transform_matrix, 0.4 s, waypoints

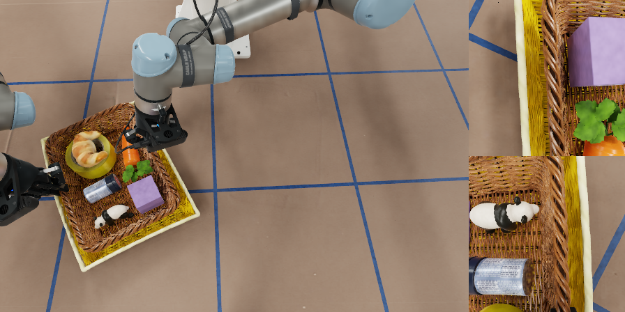R 606 -385 95, -11 22 -97, 40 -88 -25, 15. L 503 -169 98, 9 -22 -97, 40 -89 24, 16. Camera 872 2 803, -42 5 -90, 7 100 3
right matrix: 0.910 0.401 -0.108 0.606 0.416 -0.882 0.223 -0.385 -0.005 -0.248 -0.969 0.095; gripper: 0.015
left matrix: 0.913 0.397 0.094 0.503 0.408 -0.885 -0.223 -0.169 -0.006 0.242 -0.970 0.098; gripper: 0.016

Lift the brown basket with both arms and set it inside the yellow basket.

right matrix: 0.909 0.403 -0.109 0.605 0.417 -0.881 0.221 -0.382 -0.007 -0.247 -0.969 0.086; gripper: 0.000
left matrix: 0.908 0.408 0.098 0.504 0.419 -0.881 -0.217 -0.167 -0.002 0.239 -0.971 0.089; gripper: 0.000
